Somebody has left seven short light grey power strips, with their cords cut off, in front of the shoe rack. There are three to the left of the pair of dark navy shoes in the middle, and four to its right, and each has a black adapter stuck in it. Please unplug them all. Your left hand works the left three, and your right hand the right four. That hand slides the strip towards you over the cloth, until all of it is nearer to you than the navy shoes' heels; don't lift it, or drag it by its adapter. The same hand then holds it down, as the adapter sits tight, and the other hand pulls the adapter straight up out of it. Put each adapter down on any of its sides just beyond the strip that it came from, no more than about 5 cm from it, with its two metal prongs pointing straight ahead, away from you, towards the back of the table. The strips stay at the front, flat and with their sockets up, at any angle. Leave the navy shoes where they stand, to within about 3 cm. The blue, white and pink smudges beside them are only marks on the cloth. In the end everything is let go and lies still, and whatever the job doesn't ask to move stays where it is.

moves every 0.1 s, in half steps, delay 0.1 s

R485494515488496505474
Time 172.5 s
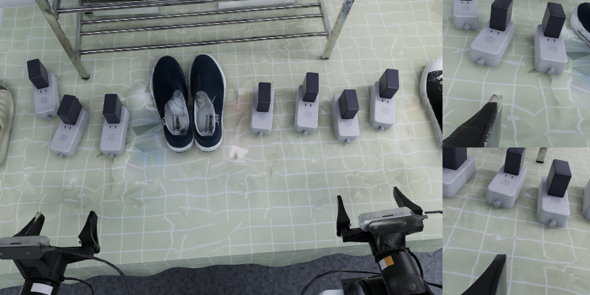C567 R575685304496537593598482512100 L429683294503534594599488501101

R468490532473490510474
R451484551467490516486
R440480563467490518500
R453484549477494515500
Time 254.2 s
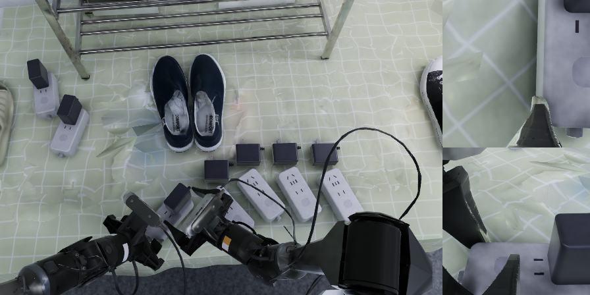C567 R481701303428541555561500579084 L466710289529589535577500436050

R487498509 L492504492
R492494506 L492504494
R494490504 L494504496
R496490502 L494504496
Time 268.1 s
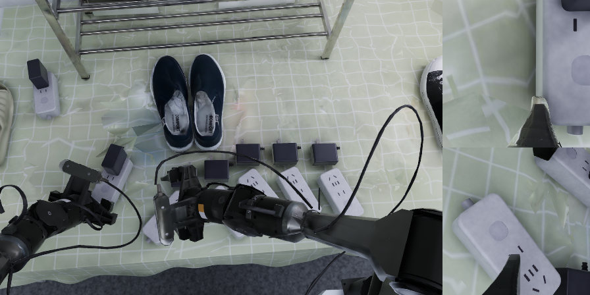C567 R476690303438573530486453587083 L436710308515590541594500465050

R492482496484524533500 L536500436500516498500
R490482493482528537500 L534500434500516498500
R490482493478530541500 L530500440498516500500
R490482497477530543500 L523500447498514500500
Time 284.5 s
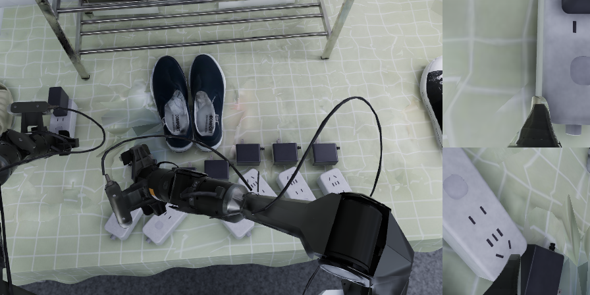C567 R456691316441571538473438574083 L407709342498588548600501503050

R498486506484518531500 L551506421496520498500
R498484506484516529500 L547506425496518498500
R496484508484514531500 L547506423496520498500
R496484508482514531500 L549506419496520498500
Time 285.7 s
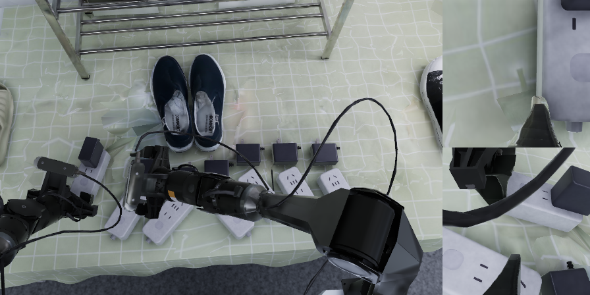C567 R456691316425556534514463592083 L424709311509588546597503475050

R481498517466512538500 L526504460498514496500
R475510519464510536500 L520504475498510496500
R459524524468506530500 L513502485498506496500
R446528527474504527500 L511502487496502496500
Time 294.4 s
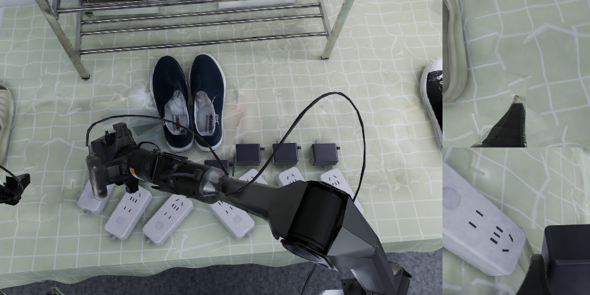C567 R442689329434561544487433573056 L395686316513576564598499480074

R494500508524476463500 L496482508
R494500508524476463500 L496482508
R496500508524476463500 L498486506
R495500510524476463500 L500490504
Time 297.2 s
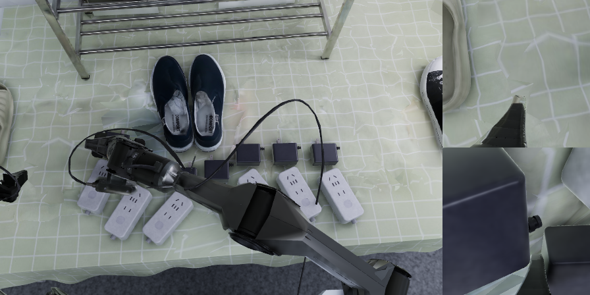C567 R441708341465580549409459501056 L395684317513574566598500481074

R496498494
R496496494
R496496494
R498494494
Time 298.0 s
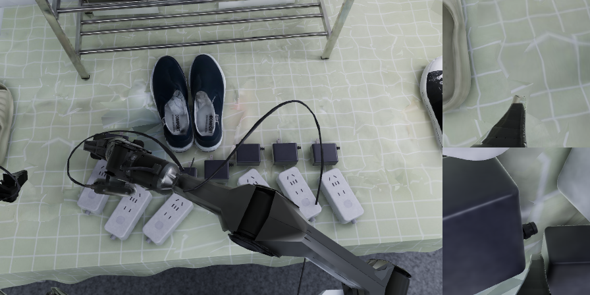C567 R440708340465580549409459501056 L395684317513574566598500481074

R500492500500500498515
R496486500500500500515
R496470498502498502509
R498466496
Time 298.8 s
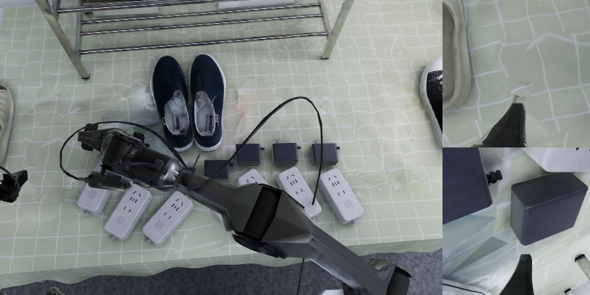C567 R441694340463577551410456502069 L395684317513574566598500481074

R598450502481534511500
R598472510483534511500
R591484512485532511500
R585488511487530511500
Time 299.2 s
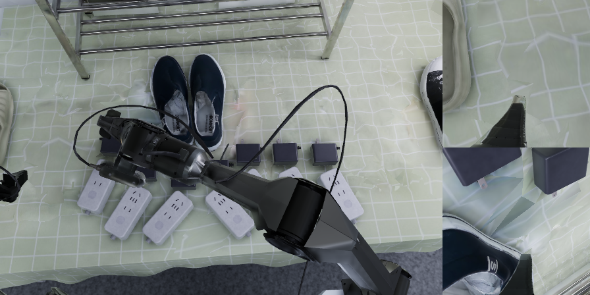C567 R456684339468580551415452522069 L395684317513574566598500481074

R586488509487528513500
R586488509489528513500
R588490507489528513500
R586492505489528513500
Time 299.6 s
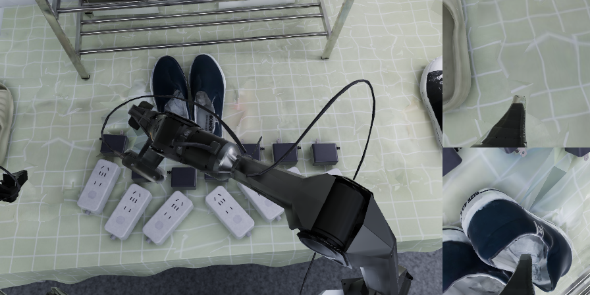C567 R471681340472581551422450538069 L395684317513574566598500481074

R586494505489526513500
R586496503491528513500
R586496503491528515500
R586498501491528515500
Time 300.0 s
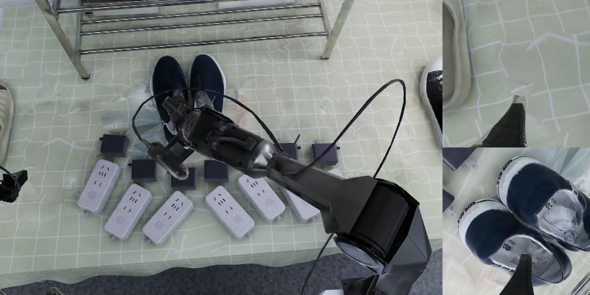C567 R486679340475582551432448551069 L395684317513574566598500481074

R586498501493526516500
R586500499493528516500
R586500499493528516500
R586500499493528516500
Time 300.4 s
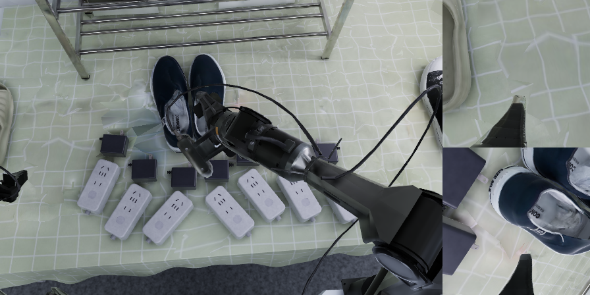C567 R501678340478582552444445562069 L395684317513574566598500481074

R586500499495528516500
R584502497495528514500
R584502495495528514500
R586502495497528516500
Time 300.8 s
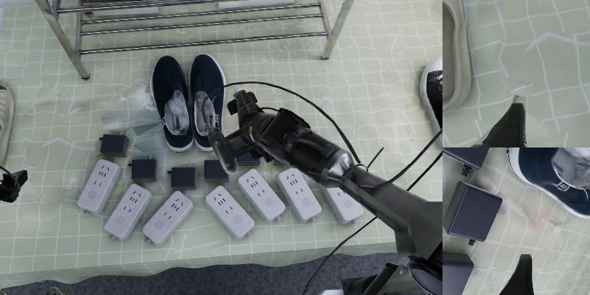C567 R516677340481582554457443571069 L395684317513574566598500481074

R586502495497528516500
R587504493497528516500
R585504491499530516500
R585504491499530514500
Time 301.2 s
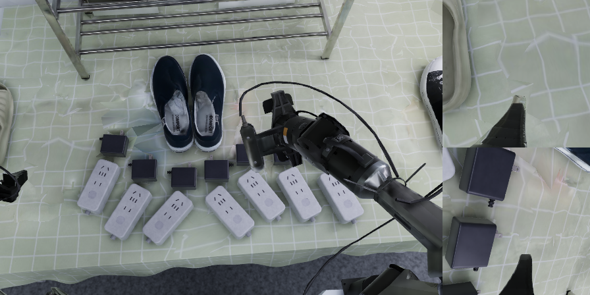C567 R531676339484581556473442576069 L395684317513574566598500481074

R585504491499530514500
R585504491501530514500
R585504489501530514500
R585506487503532514500
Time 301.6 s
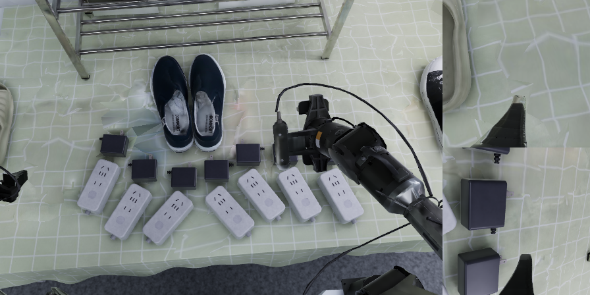C567 R546676337489580559490440579069 L395684317513574566598500481074

R585506487503532514500
R579506487503530512500
R579506487503530510500
R581506485505532510500
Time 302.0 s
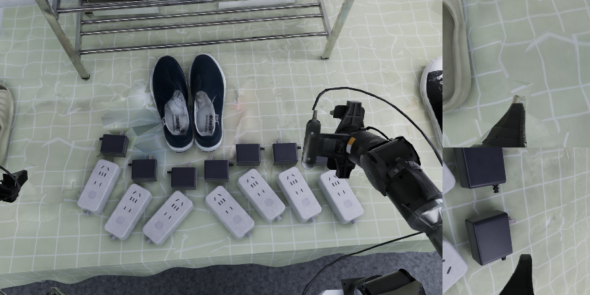C567 R558676335494579562507439579069 L395684317513574566598500481074

R575506486505530510500
R567506488506526508500
R557504489506524508500
R549504491506520506500
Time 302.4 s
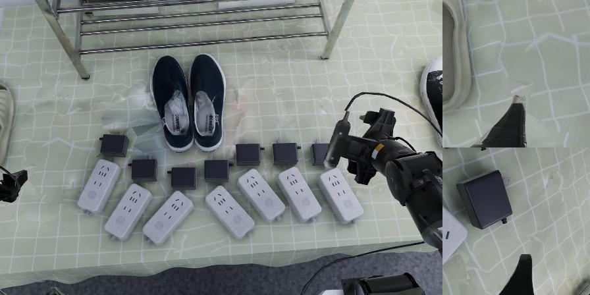C567 R573677332502577564524437574069 L395684317513574566598500481074

R541504492504518506500
R528504496504512504500
R522504495502510504500
R520504497502508504500
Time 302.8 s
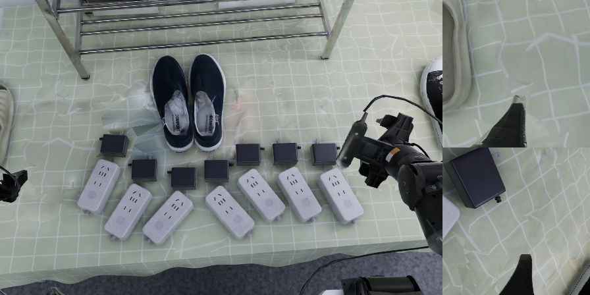C567 R579677330506576565532437570069 L395684317513574566598500481074

R520504497502510504500
R518506495504508504500
R518504495504510504500
R518504497504510502500
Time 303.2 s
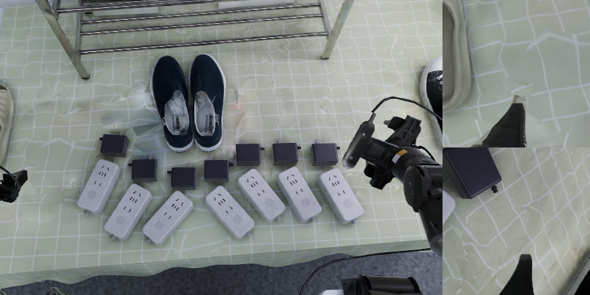C567 R582677330509575565536436569069 L395684317513574566598500481074

R514504499502508502500
R510504501502506502500
R506504500
R504504500
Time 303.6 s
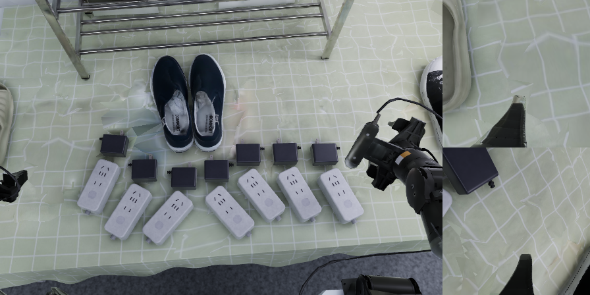C567 R583677329510575566538436567069 L395684317513574566598500481074

R504504500
R504502502
R504502502
hold
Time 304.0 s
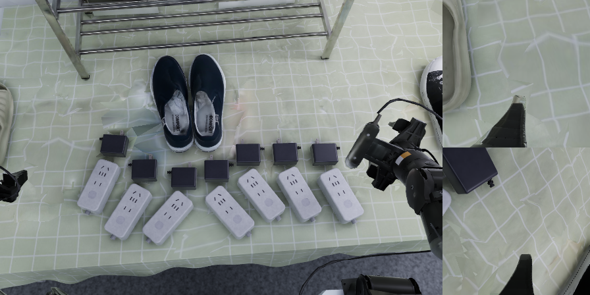C567 R584677329510575566538436566069 L395684317513574566598500481074

hold
hold
hold
hold
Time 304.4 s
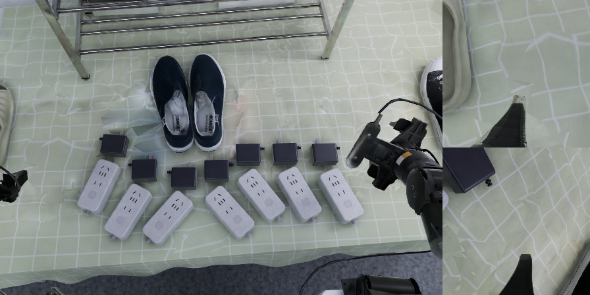C567 R584677329511574566539436566069 L395684317513574566598500481074

hold
hold
hold
hold
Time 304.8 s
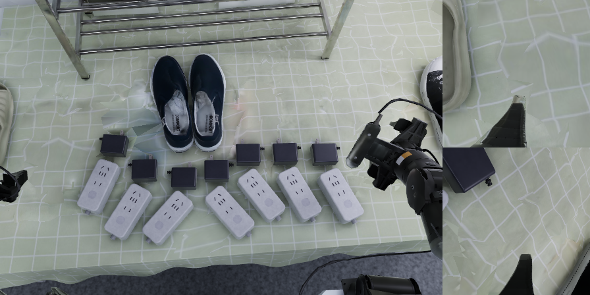C567 R584677329511574566539436566069 L395684317513574566598500481074

hold
hold
hold
hold
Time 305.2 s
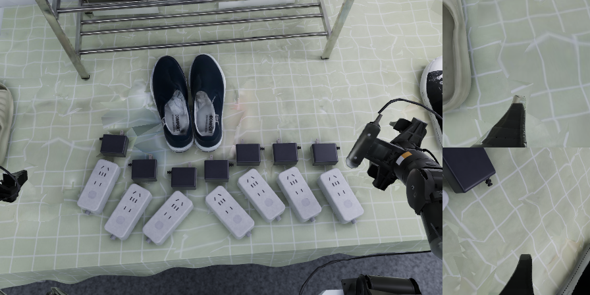C567 R584677329511574566539436566069 L395684317513574566598500481074

hold
hold
hold
hold
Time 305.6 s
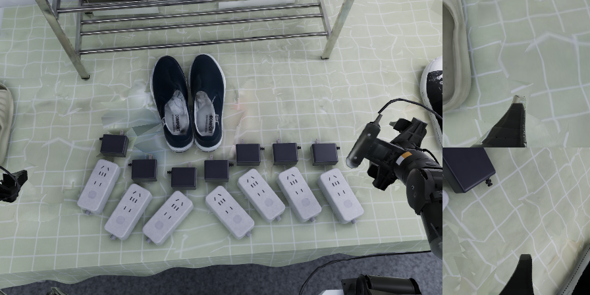C567 R584677329510574566539436566069 L395684317513574566598500481074

done
